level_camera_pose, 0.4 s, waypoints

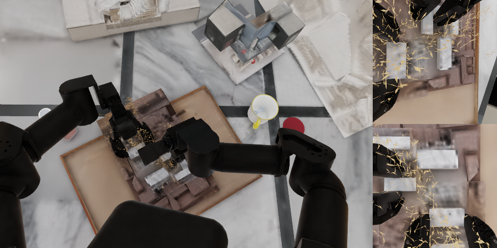R 10 959 195, -14 99 -4, -49 -3 87, 24. L -104 965 203, 28 82 -51, -87 0 -49, 66. Camera 1020, 7 95 30, 100 -7 0
R503740299486599496451497587024 L474741301528582449413500451066

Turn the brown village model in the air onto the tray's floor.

R502737298487599496450497586000 L475738301529582451413500450025
